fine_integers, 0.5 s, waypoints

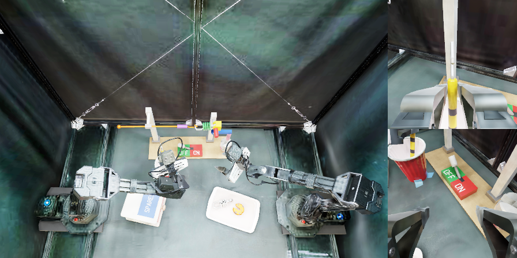R 187 -115 148, 40 71 -58, 87 -50 -1, 61. L 217 131 149, 86 35 -38, 38 -93 0, 11. Camera -210 14 1242, 45 -1 -89, 1 -100 2
18745,-11509,14825,-21198,-12197,-10844,6103,21663,13143,14940,-23932,-4669,-16119,1117

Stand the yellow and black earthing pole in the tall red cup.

18737,-11504,14822,-21198,-12193,-10834,6002,22169,13670,13786,-24132,-4806,-15752,0
